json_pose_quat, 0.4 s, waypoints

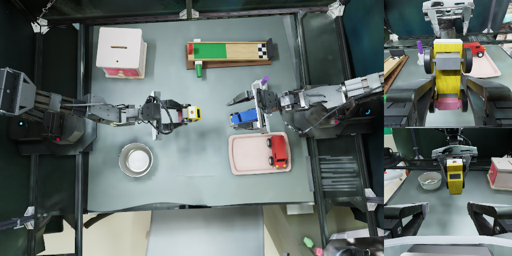R -27 -110 184, -5 93 -35, 100 5 -2, 58. L -13 32 155, 0 -97 -24, -100 1 -5, 36. Camera -213 25 1029, 18 -1 -98, -6 -100 0
{"right": {"position": [-0.027, -0.110, 0.184], "rotation": [0.417, -0.572, -0.591, -0.386], "gripper": 0.058}, "left": {"position": [-0.013, 0.032, 0.155], "rotation": [0.425, 0.540, -0.572, 0.448], "gripper": 0.036}}

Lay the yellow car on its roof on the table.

{"right": {"position": [-0.006, -0.131, 0.188], "rotation": [0.249, -0.655, -0.668, -0.248], "gripper": 0.059}, "left": {"position": [0.028, 0.049, 0.135], "rotation": [0.273, 0.591, -0.679, 0.340], "gripper": 0.000}}
